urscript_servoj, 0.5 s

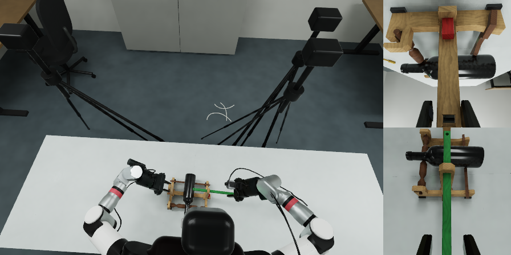R joints -55 -79 46 -102 70 -54 29, 349 -179 208, 3 71 -71, 100 -3 1, 36. L joints -49 60 -32 -78 111 70 -3, 361 176 168, -2 -58 -82, 100 -4 0, 28. Camera 72 29 1395, 50 2 -87, 7 -100 1
servoj([-0.9650, -1.3749, 0.8095, -1.7719, 1.2258, -0.9401, 0.4990]) # right
rq_move(73) # right
servoj([-0.8479, 1.0459, -0.5511, -1.3587, 1.9445, 1.2255, -0.0571]) # left
rq_move(114) # left

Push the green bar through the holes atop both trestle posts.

servoj([-0.8266, -1.4758, 0.7184, -1.6347, 1.0230, -1.0184, 0.2082]) # right
rq_move(69) # right
rq_move(255) # left
